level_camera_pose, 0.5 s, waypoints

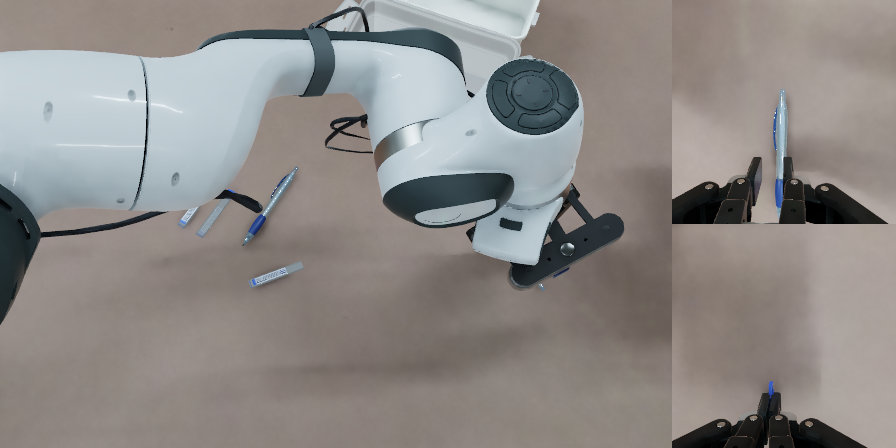R 540 767 440, 1 100 0, -4 0 100, 3. L 240 767 351, 23 97 10, -87 25 -41, 22. Camera 799, 1 90 43, 100 -1 0
R635692360501600500496500600003 L560692338523597510413525459022

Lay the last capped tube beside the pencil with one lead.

R634680359500600500496500600002 L545680335517598511424520438023
